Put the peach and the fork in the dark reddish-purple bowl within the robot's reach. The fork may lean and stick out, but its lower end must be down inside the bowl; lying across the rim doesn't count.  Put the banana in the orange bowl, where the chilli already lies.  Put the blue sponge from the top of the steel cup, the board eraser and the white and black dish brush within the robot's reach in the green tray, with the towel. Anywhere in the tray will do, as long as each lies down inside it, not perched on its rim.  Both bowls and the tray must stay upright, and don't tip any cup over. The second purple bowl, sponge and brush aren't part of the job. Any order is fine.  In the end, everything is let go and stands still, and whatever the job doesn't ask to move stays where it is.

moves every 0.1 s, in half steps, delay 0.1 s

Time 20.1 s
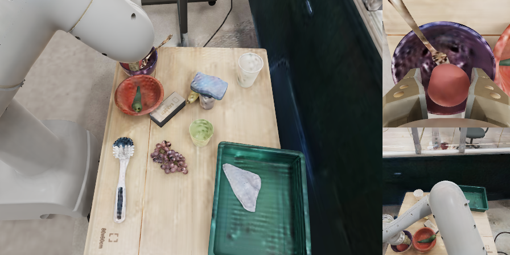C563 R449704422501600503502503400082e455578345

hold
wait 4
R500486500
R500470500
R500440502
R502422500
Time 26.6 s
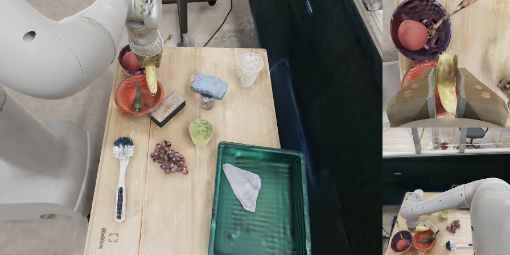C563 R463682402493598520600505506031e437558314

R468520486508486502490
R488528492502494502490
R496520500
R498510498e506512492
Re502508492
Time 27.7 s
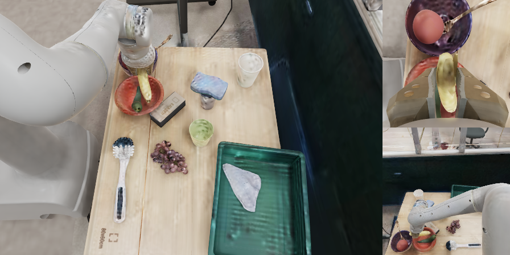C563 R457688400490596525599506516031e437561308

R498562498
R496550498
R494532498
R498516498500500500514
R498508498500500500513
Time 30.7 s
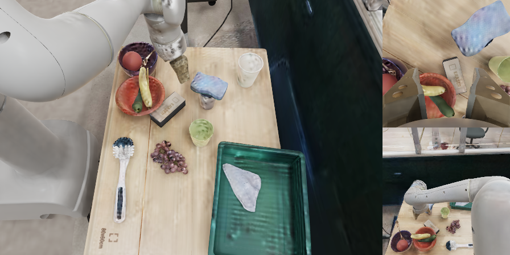C563 R490674389508599510549505413087e436556314

R564490494496576508500
R568496492498576510500
R574500490500576510500
R572512490500564508500
R566520490500552508500
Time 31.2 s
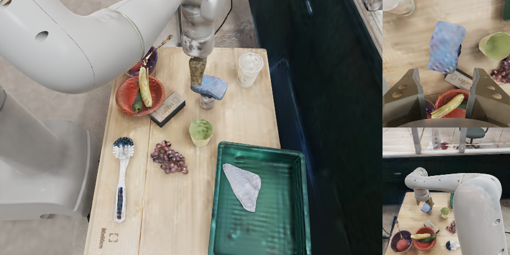C563 R509672384505600503479504402087e444561322

R536528496500532506500
R512532500500514502500
R500518504
R500506502
hold
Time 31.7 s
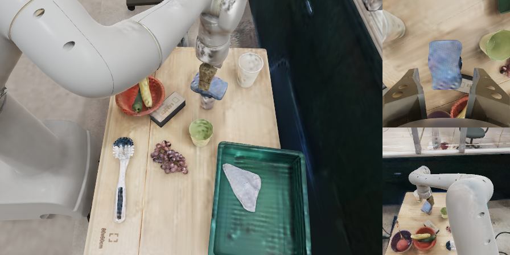C563 R515677383502600502459503409087e450567325

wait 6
R500516500
R500530500
R496546498
R496554498
R498542496
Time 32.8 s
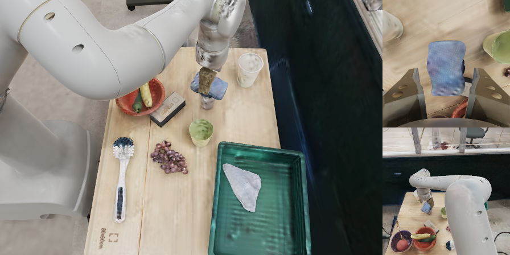C563 R515683383503600503459503409087e451569326

R498528496
R500512498500500500460
R498506498500500500460
R500502498500500500460
R500500498500500500460
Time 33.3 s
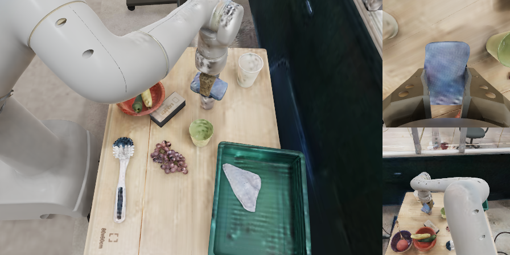C563 R515688383502600502459503409058e453572327

R500500498500500500460
R500500498500500500460
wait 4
R498484500
R498470500
R502448498
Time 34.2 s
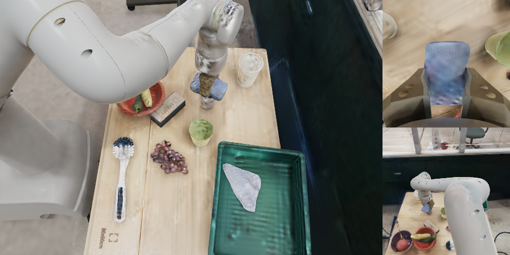C563 R515687383502600502459503409058e452571326

R504438498
R516448468502506500490
R526466438502512500490
R540484398500530500490
R546492380500544500490
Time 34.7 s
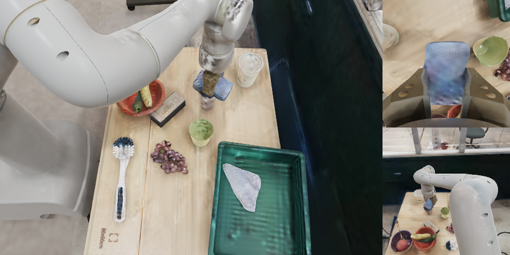C563 R518677374502600502453503412058e449568321

R548506370500554500490
R546514370500562500490
R544520372500566500490
R544524372500566500490
R546526372500564500490
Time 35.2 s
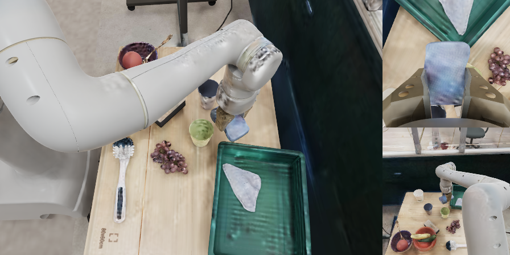C563 R530679341503600501415503448058e448571309

R546524372500564500490
R542522378500558500490
R540524380500550500490e514560464
R528536412500534502490e516558472
R518550442500524502490
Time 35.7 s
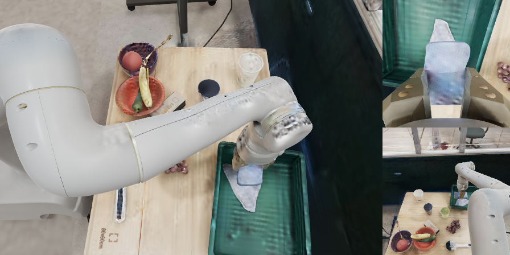C563 R540684311504600499400504496058e451582301

R508548478500512502490
R502540492
R502520500
R500506500
hold
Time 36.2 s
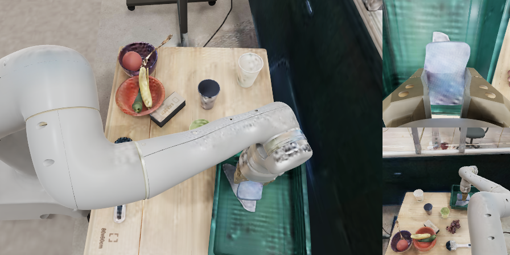C563 R541693305502600499400503504058e453589300

hold
R502516502
R502536502
R498558502
R498568502
R496554502
